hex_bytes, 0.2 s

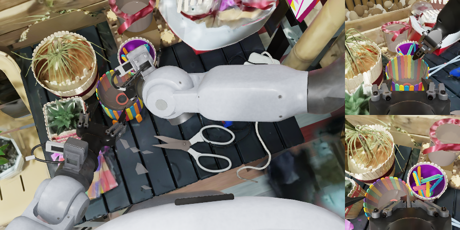R -99 1040 350, -31 87 40, 80 1 60, 6. L -148 1036 279, 24 55 80, 96 1 -29, 66. Camera 1160, 0 97 24, 100 0 0

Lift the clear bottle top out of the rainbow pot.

8297FA7BE800800800FFF800800800800800800448
